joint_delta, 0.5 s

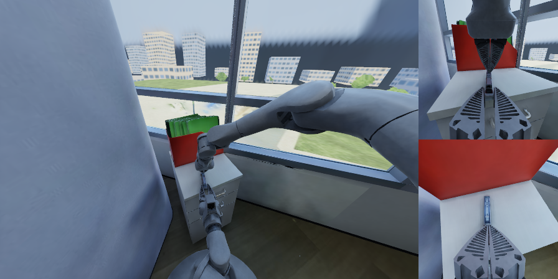R joints 50 -7 -128 -86 158 -6 -46, 587 58 53, 41 7 -91, 17 -98 0, 0. L joints 74 -6 33 -87 10 -11 43, 497 45 14, 96 18 -20, 18 -98 0, 26. Base. Camera 50 25 638, 84 0 -54, 0 -100 1

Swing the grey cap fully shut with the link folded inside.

R500505497508475526510500 L500500500500500500500490 B500500500
